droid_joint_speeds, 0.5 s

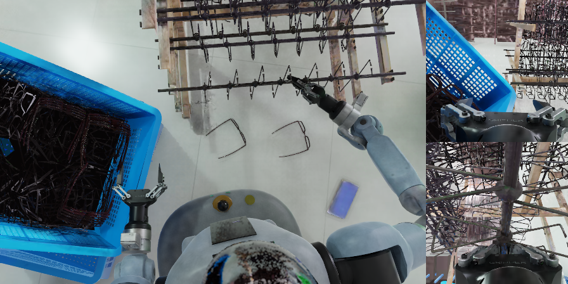R joints -64 37 6 72 119 -33 -42, 488 -303 477, 75 66 -3, -3 -1 -100, 9. L joints 122 -77 -35 -134 -10 -6 3, 302 205 558, 95 -16 -27, -17 -99 0, 104. Camera 171 21 1525, 15 -3 -99, -21 -98 0

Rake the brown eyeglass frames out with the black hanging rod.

[0.12, -0.03, -0.24, -0.11, 0.04, 0.07, -0.14, 1.00, 0.00, 0.00, 0.00, 0.00, 0.00, 0.00, 0.00, 0.00]
